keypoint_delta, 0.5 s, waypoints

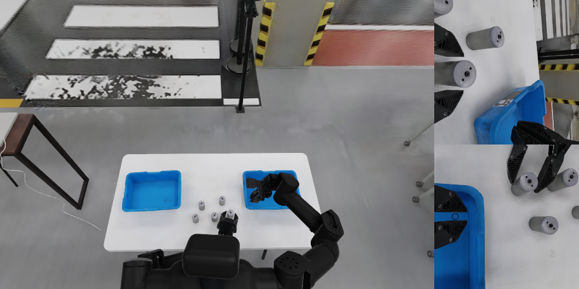R 217 1363 568, -35 94 0, -3 -1 100, 11. L 94 1418 500, 22 46 86, 97 0 -25, 49. Camera 1458, 1 83 56, 100 -1 0

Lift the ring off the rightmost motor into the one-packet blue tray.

R539530519502500509502500495 L500499500504503497495501500
